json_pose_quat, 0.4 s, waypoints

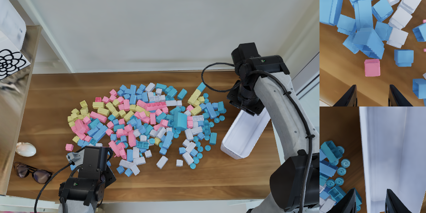R 348 -242 151, 5 -20 -98, -66 -74 12, 31. L 185 235 59, 28 16 -95, 50 -86 0, 33. Camera 58 39 865, 40 -2 -92, -7 -100 -1
{"right": {"position": [0.348, -0.242, 0.151], "rotation": [0.088, 0.932, -0.346, 0.057], "gripper": 0.031}, "left": {"position": [0.185, 0.235, 0.059], "rotation": [0.043, -0.952, -0.258, -0.159], "gripper": 0.033}}

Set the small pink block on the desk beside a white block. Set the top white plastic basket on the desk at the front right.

{"right": {"position": [0.353, -0.244, 0.109], "rotation": [0.088, 0.934, -0.342, 0.057], "gripper": 0.030}, "left": {"position": [0.197, 0.243, 0.023], "rotation": [0.049, -0.947, -0.276, -0.159]}}
